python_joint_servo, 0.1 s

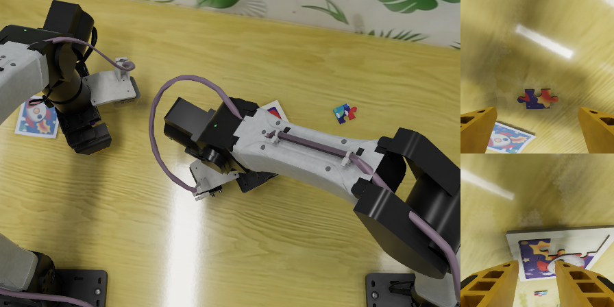R joints 59 115 80 -60 17 -56, 221 -34 30, 21 -21 -95, 89 45 10, 35. L joints -11 100 62 -53 1 55, 288 255 34, -1 0 -100, -91 -41 1, 84. Camera -6 -9 857, 27 2 -96, 1 -100 -2
right.servo_j([1.034, 2.010, 1.401, -1.040, 0.300, -0.980])
right.gripper.move(0.035)
left.servo_j([-0.188, 1.740, 1.089, -0.933, 0.010, 0.965])
left.gripper.move(0.084)

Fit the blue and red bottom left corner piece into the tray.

right.servo_j([1.023, 2.004, 1.397, -1.042, 0.296, -0.992])
